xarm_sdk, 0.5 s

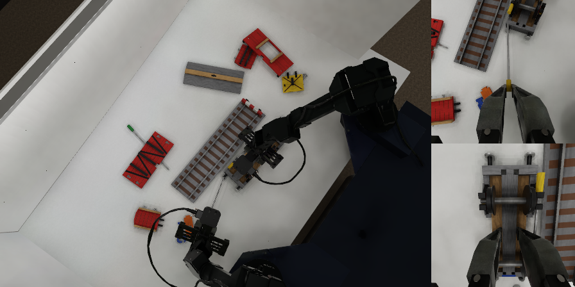R 213 -8 22, 2 17 -98, 99 -12 0, 24. L 211 256 75, 18 -47 -86, -96 -26 -6, 8. Camera 177 251 1280, 13 -17 -98, -80 -60 0
right.set_servo_cartesian([212.7, -8.0, 21.8, 180.0, -10.0, 83.3])
right.set_gripper_position(292)
left.set_servo_cartesian([210.9, 255.8, 74.7, -176.0, -30.3, -76.7])
left.set_gripper_position(95)

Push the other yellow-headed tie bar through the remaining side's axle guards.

right.set_servo_cartesian([212.5, -8.0, 21.6, 180.0, -10.0, 83.3])
right.set_gripper_position(0)
left.set_servo_cartesian([203.6, 240.7, 53.1, -180.1, -38.6, -93.3])
left.set_gripper_position(0)
